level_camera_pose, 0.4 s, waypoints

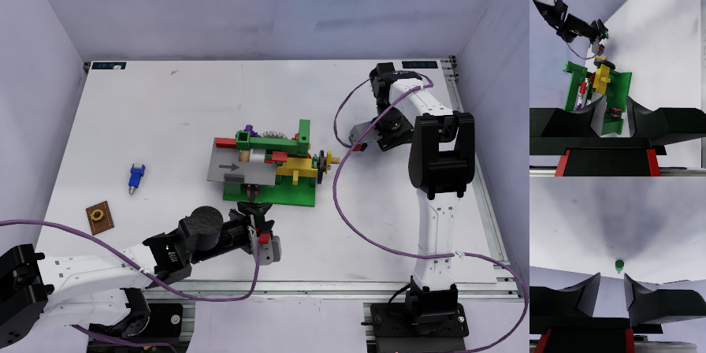R 360 917 629, 30 95 6, -32 4 95, 43. L -6 802 350, 85 29 43, 12 69 -71, 37. Camera 955, -2 88 48, 100 2 0
R590729407530595506468504595043 L498701337585529543512569429037

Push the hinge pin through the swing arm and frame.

R590732410528596507467503594044 L498700337585529544513570430037
